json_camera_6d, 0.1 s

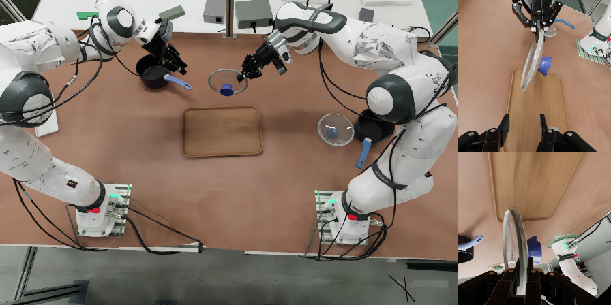R 45 -307 1066, -71 55 43, 24 77 -59, 12. L -184 -339 1051, 66 45 60, 5 77 -63, 45. Camera 1153, 1 -38 -93
{"right": {"position": [0.045, -0.307, 1.066], "rotation": [0.658, 0.320, 0.682, 0.239, 0.770, -0.592], "gripper": 0.012}, "left": {"position": [-0.184, -0.339, 1.051], "rotation": [0.749, -0.450, -0.486, 0.052, 0.771, -0.634], "gripper": 0.045}}

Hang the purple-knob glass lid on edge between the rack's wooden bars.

{"right": {"position": [0.040, -0.310, 1.052], "rotation": [0.639, 0.321, 0.699, 0.251, 0.772, -0.584], "gripper": 0.000}, "left": {"position": [-0.136, -0.347, 1.043], "rotation": [0.706, -0.375, -0.601, -0.135, 0.761, -0.634], "gripper": 0.045}}
